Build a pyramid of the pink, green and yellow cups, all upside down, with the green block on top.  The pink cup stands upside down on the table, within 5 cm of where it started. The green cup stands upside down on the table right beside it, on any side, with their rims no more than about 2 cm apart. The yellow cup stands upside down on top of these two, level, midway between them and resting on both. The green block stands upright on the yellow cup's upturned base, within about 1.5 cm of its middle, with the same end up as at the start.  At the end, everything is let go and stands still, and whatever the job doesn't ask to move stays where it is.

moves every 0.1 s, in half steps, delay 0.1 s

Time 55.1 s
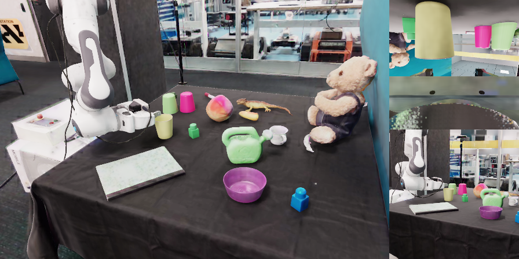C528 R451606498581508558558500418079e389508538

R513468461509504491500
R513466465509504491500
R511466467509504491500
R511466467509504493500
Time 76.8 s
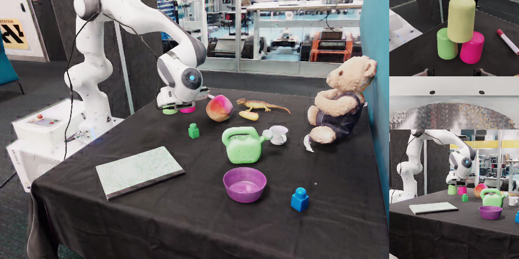C528 R477610519477563574405500470072e409514543

R536506409453482484500
R536508411453480482500
R538510411454480480500
R535510417458482480500
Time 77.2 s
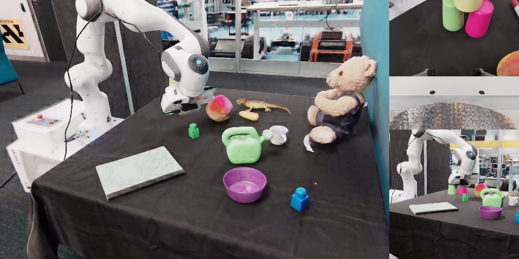C528 R482613505476582553409500459072e411514544

R532508427462486481500
R527506438469488483500
R517498461481492488500
R513498469485494491500
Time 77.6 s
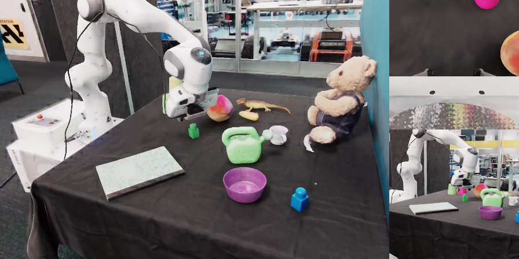C528 R486616496480591536412500452072e412515544

R512498473485496491500
R512500473485496491500
R510498477487498493500
R506498480489498493500
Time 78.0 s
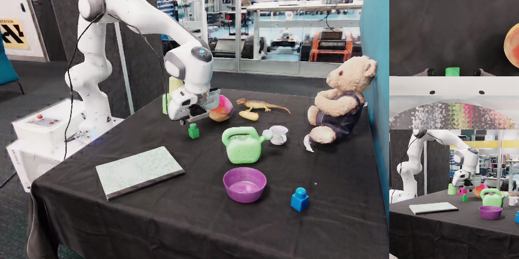C528 R489618492483594529414500449072e412515544

R504498482491498493500
R504498482491498493500
R503498484491500493500
R501496488492500495500
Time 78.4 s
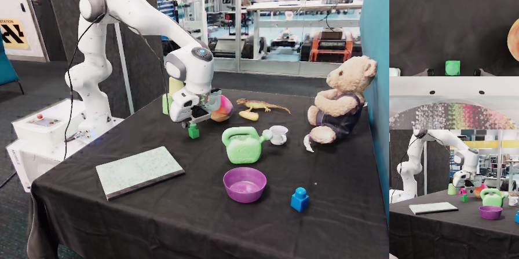C528 R490619489485596524415500447072e413516544

R497492494
R494490499
R494488499
R494488501
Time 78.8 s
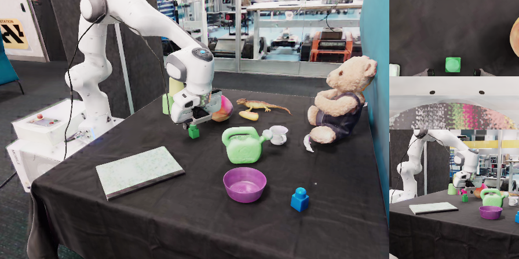C528 R491620488485596522416499446072e414516544

R494488501
R494488501
R494488503
R495490506
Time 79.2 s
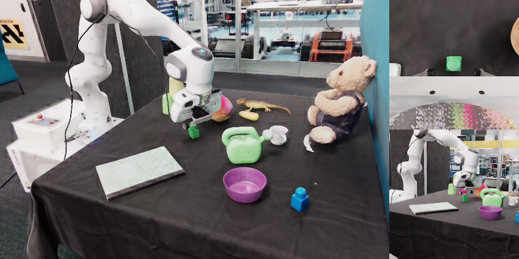C528 R490619487485597521415499447072e413516544

R495492508
R497496506
R498498504
hold
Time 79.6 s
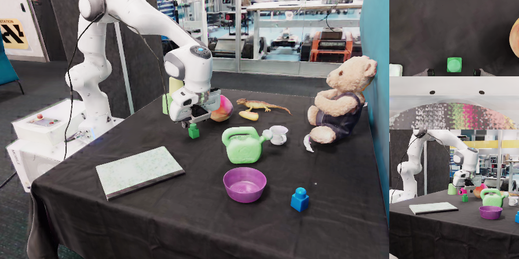C528 R490618488486597521415499447072e412515544

hold
hold
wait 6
R499530506500502500495
R495558512500502500495
